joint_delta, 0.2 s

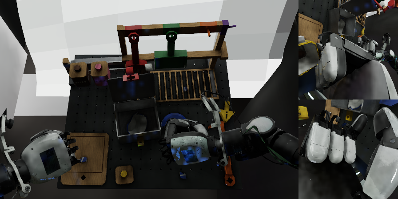R joints -31 -57 63 -87 55 -69, 418 -81 93, 31 11 -94, 37 -93 1, 15, tips 52 99 72, 53 59 76, 28 80 14, 41 79 -2, 54 79 -14. L joints 27 -15 36 85 -32 26, 340 235 151, 0 1 -100, 42 -91 -1, 46, tips 38 -110 75, 38 -37 78, 23 -73 15, 37 -72 0, 53 -72 -12. Camera 147 -12 851, 43 0 -90, -4 -100 -2

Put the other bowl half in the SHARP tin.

R444472574514556407505t500499500i500500500 L500500500500500500454t500500500i500500500
